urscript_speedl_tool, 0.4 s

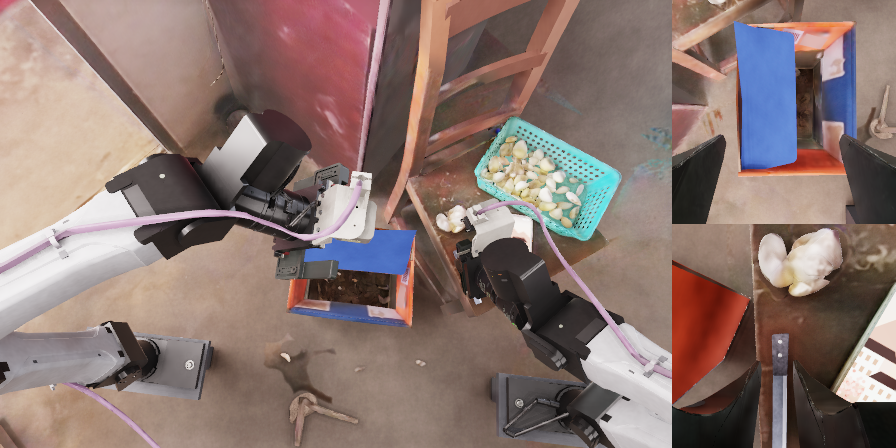R 196 704 137, -24 71 67, 94 1 33, 23. L -30 547 137, 70 71 -8, -12 0 -99, 86. Camera 735, -4 96 28, 100 4 0

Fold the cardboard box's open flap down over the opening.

speedl(in_tool([-0.009, -0.005, 0.019, 0.00, -0.01, 0.00]), a=5) # right
rq_move(185) # right
speedl(in_tool([0.000, 0.000, 0.000, 0.00, 0.00, 0.00]), a=5) # left
rq_move(1) # left
